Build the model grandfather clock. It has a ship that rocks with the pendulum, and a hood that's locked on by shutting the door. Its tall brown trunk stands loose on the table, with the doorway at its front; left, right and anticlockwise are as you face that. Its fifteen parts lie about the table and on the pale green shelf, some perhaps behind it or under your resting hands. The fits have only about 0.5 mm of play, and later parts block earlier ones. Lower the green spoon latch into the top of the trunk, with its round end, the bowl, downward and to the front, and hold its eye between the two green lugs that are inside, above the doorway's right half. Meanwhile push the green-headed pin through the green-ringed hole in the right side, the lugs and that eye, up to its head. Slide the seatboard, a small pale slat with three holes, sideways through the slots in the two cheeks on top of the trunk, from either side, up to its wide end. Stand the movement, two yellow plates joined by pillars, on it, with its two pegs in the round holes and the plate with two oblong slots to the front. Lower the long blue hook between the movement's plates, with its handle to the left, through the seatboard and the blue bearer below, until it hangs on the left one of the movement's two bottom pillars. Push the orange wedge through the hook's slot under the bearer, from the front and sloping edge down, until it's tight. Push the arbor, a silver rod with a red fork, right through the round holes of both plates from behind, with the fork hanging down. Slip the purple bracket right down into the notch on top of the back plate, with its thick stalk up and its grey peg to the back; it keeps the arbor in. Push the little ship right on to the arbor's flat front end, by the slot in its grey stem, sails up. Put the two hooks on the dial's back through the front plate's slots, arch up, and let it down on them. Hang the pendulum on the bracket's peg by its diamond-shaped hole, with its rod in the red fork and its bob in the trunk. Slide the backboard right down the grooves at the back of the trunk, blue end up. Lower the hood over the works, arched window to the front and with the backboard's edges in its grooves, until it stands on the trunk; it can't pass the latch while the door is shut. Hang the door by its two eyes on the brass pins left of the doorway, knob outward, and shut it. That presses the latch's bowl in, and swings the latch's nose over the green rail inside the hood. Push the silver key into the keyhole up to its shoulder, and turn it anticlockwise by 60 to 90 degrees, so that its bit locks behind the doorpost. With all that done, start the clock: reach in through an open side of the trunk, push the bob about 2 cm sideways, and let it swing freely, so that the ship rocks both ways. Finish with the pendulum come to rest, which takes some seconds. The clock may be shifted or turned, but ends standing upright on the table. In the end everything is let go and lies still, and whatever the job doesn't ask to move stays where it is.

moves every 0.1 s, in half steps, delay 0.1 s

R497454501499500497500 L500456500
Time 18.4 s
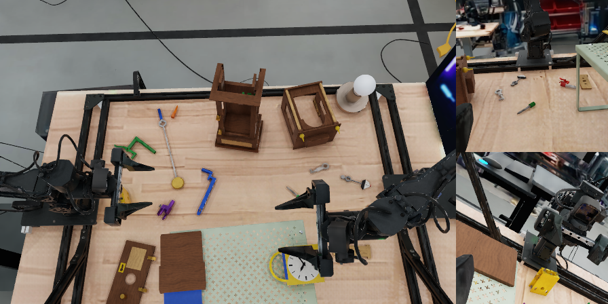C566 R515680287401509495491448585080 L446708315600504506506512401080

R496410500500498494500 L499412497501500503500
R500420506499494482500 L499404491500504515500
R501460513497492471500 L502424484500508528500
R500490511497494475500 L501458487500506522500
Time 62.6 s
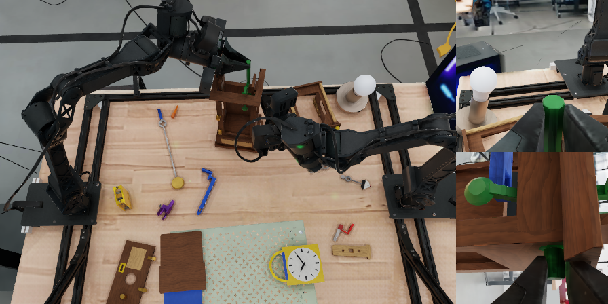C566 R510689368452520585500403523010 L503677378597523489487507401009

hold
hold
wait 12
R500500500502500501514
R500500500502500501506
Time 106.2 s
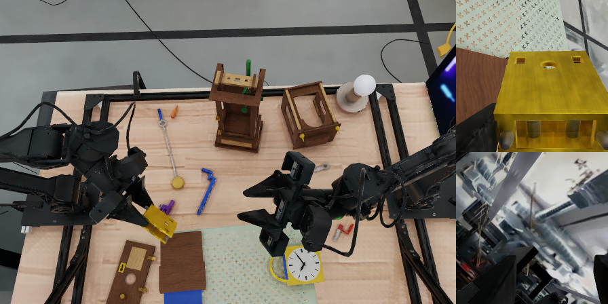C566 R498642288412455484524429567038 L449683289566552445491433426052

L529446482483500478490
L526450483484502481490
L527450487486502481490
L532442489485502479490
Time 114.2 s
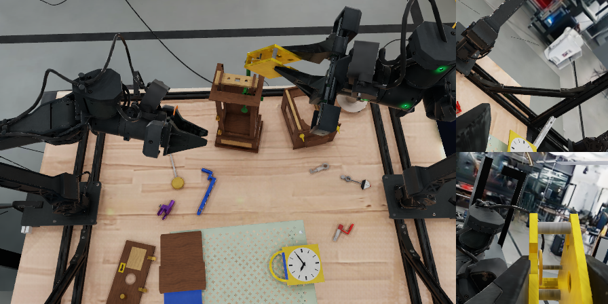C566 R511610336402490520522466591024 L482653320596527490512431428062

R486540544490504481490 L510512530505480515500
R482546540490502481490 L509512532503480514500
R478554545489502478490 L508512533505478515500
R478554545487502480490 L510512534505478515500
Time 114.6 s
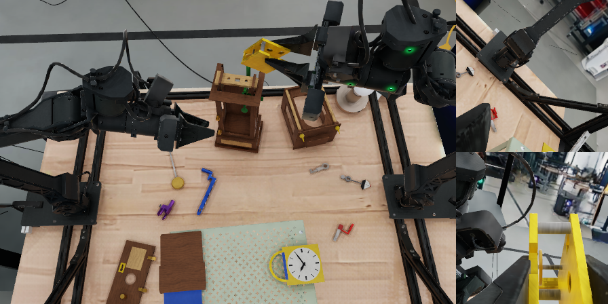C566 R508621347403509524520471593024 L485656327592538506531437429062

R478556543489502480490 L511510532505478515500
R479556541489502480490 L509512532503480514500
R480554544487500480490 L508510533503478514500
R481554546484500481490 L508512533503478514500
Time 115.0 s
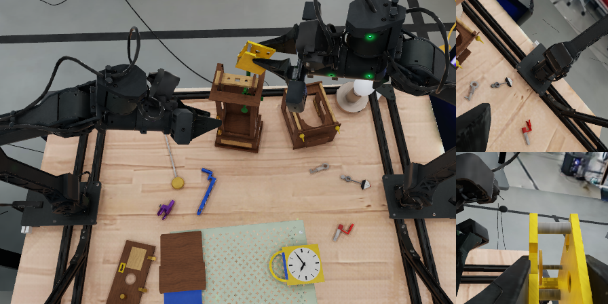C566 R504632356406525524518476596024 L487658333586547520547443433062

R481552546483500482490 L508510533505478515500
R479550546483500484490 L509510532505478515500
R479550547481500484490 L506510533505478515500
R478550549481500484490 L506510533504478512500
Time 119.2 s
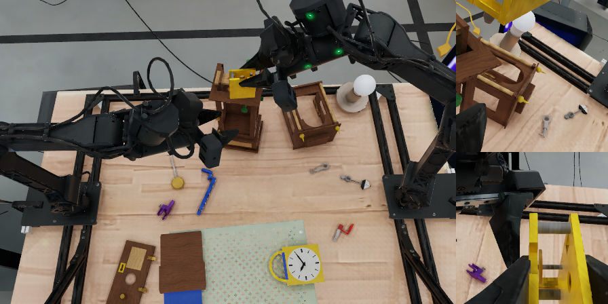C566 R498649351414549488483494598024 L493673334582540540551478417066

R509504452504476500490 L501514461509526493500
R510506444506470500490 L500514452513530490500
R508516432506462500490 L501518444515536489500
R508520437504462500490 L499516444515536489500
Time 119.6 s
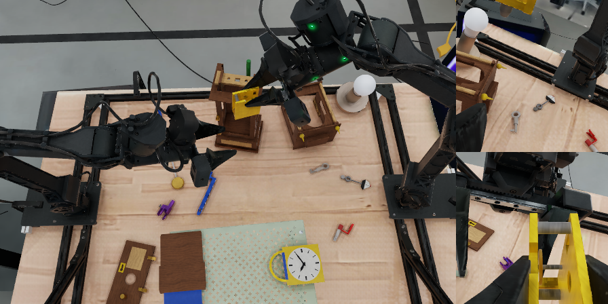C566 R500649339418549472463490592024 L493676325591532525532482407066

R511524442504462500490 L498514445516536487500
R514524443504462502490 L498512445516536487500
R518520445505462504490 L496512447518536488500
R524518447505462504490 L496512447518536488500
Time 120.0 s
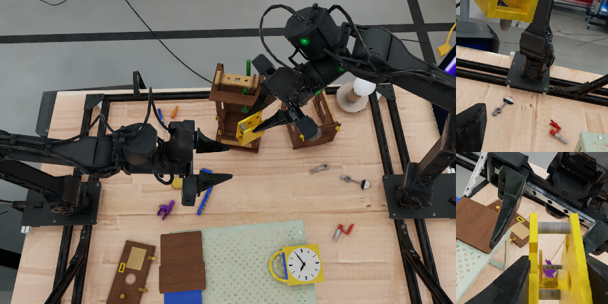C566 R502653329426549455443489581024 L492679316597524507509489401066

R530516447505462504490 L497514445518536488500
R532514448504462506490 L497514445517536490500
R519522447505462509490 L497518445517536490500
R507530445506462507490 L495516444515536489500
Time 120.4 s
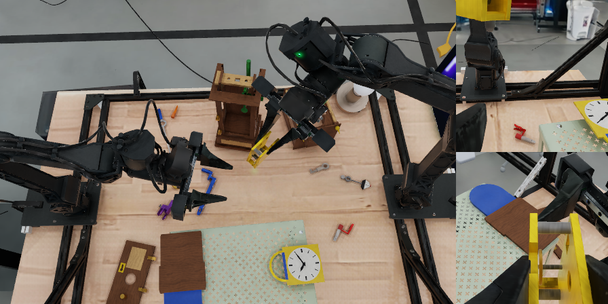C566 R508656317439548436422483561024 L491683304597516481481503402066

R492542445507466505490 L496510466509522493500
R484544448507472505490 L498504488503508497500
R483540456506476502490
R486536466504482502490
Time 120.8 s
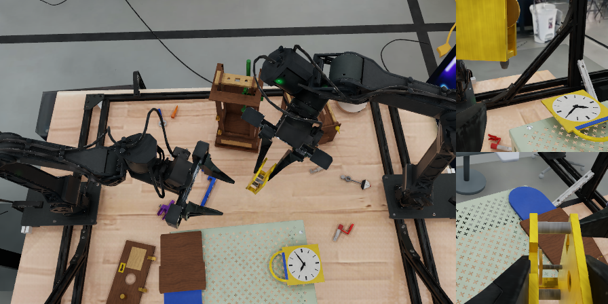C566 R506665306453549427412478542024 L490684300595513472471508405066

R490528470504486502490
R491524475502488501490
R492520482502490501490
R493516486502492501490
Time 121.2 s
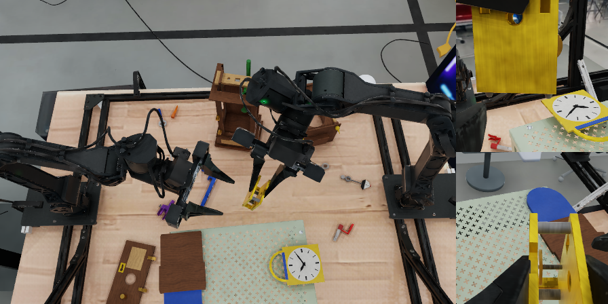C566 R504669301458550424409477535024 L490684300595513472471508405066

R496512488
R496510488502496501490
R497508492502496501490
R497508492502496501490
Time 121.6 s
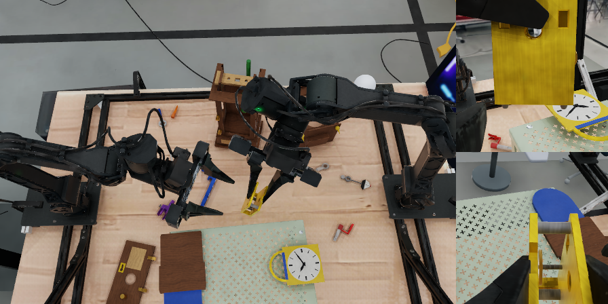C566 R503671299461550423408476531024 L490684300595513472471508405066

R496508494502496501490
R497508492
R498506495500496500490
R499504497
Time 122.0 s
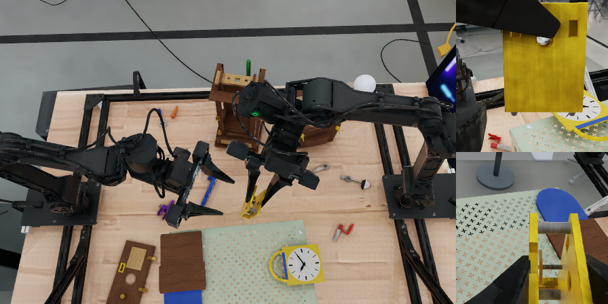C566 R503673297463551422407476529024 L490684300595513472471507405066

hold
hold
hold
hold
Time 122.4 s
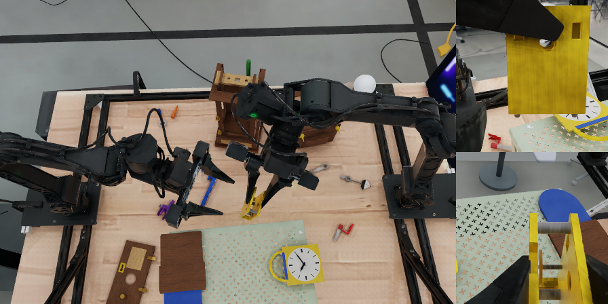C566 R503673297464551422407476527024 L490684300595513472471507405066

L515498495
L530498490
L521498491
L518498492501498498500
L520500493
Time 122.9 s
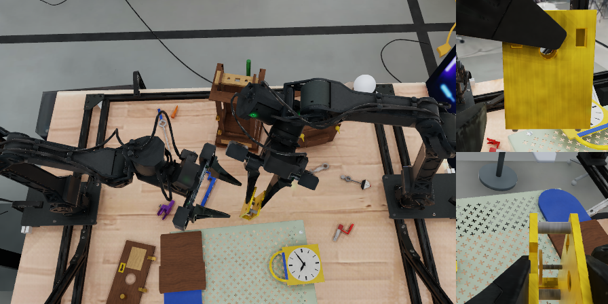C566 R503673297463551422407475528024 L495684299595513473471508404066

L523498492
L517498494
L515500495
L511502494
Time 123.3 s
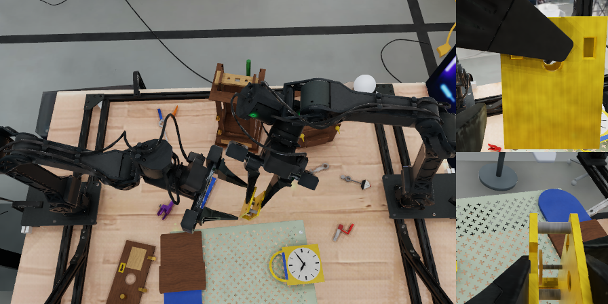C566 R503673297464551422407475528024 L498684297595513473472508404066

L510500496
L509500495
L510500496
L510500497
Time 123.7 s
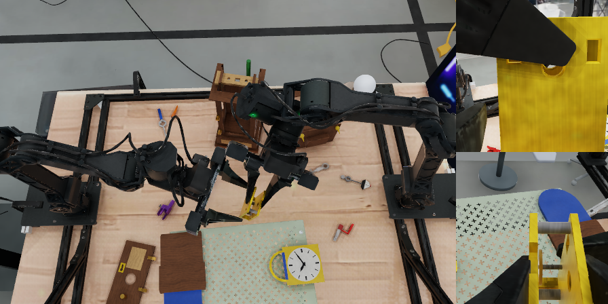C566 R503673297464551422407476528024 L500685296595513473472508404066

L505498498500500500460
L501498498500500500460
L501500498500500500460
L500498500500500500460
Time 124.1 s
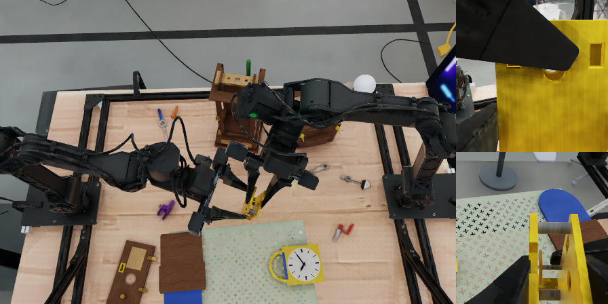C566 R503673297464551422407476527024 L501684296595513473472508404052

L500498500500500500460
L500500500500500500460
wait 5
R500502500500500500514
R500500500500500500511
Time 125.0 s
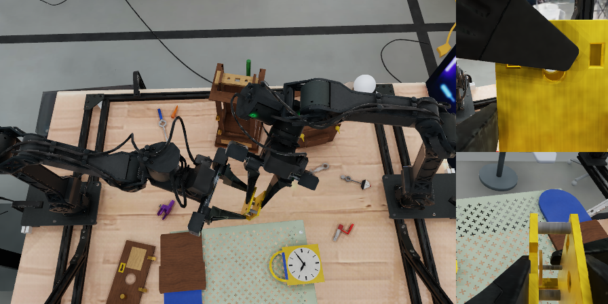C566 R503673297464550422407476527024 L501684296595513473472508404052

R500500500500500500510
hold
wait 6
R510490517
R519478534
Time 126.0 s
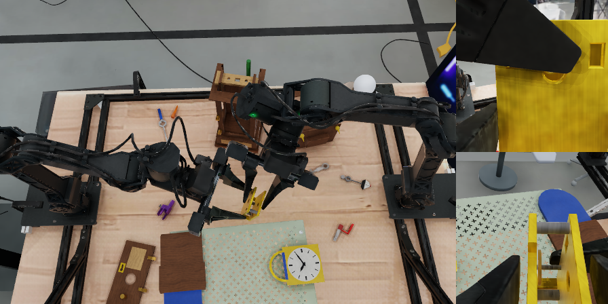C566 R503672298463550422407476528034 L501685296595513473472508404052

R527470550504508502500
R532466554508514501500
R532468554508516501500
R531468556509520504500 L501494518501488498490
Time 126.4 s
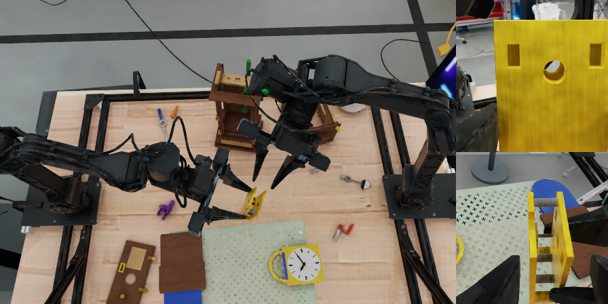C566 R509666308458553426409474534034 L501685296595513473472508404052

R530470560511526505500 L502490538502474496490
R527476552509524504500 L501490541502474496490
R516476556506526507500 L500490543502474496490
R509476564504528510500 L499488545502472494490
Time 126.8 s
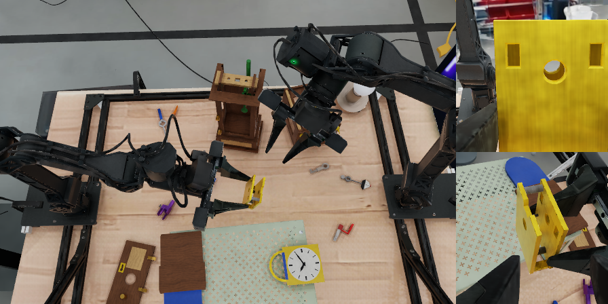C566 R514660319445555438417468546034 L502683303599511489487510401052

R505478558504524510500 L498490542502474494490
R502484559503524508500 L499490540502474496490
R500488565504526506500 L500488543500472496490
R500490565504524506500 L500488543500474496490
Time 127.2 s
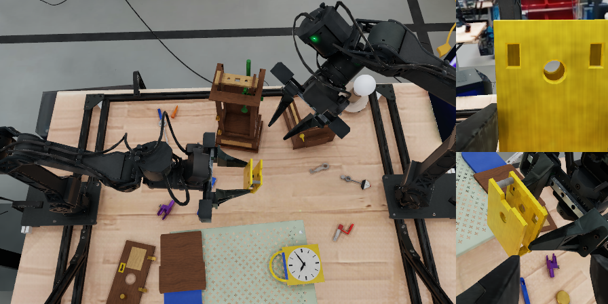C566 R514656333431553451429462560034 L503681312599508509508512401052

R502496565505524504500 L498488542502474496490
R502502570504528502500 L497486544502472494490
R502504565504528502500 L498488542502472494490
R503508566504526500500 L499488540502474496490
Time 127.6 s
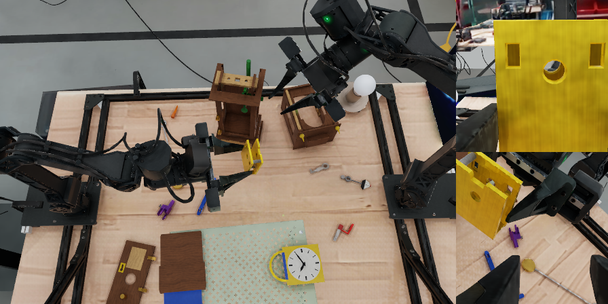C566 R515656346422553466441459570034 L503678321596504527527512404052

R504510571506526500500 L497488544502472496490
R503510568505526498500 L496488542502474496490
R500514565505526498500 L496488542502474496490
R498518568507526499500 L495488543502474496490
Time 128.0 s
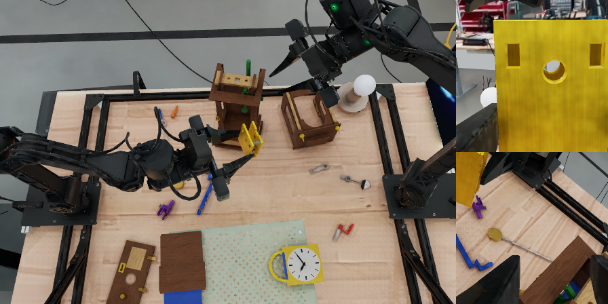C566 R515658359418555482454457577034 L503676329590502544543513411052

R497522570508526497500 L496488542502474494490
R494522569510524496500 L496488542502474494490
R488528566512524496500 L495488539502474496490
R485532569512524496500 L494486541502474496490
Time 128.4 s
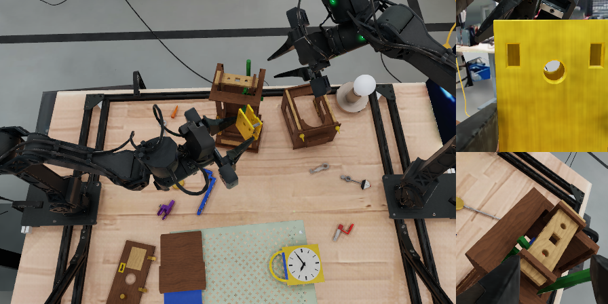C566 R514662371418557498465452581034 L503674337582498558557512419052

R490520541508514497500 L497492524501484498490
R497506514 L497490533502478496490
L495488550502468494490
L492484563502460494490
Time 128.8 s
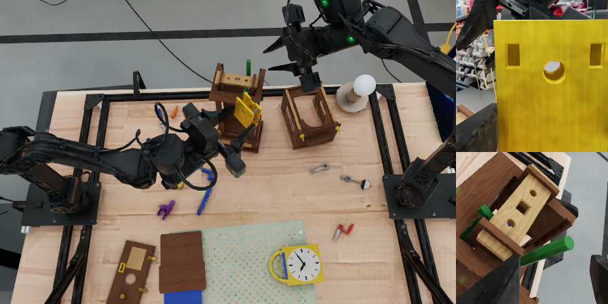C566 R513666378419558507471449581034 L503672344572496570570512429052

L490482561502460494490
L491484559502460494490
L491484559502458494490
L489484558500460494490
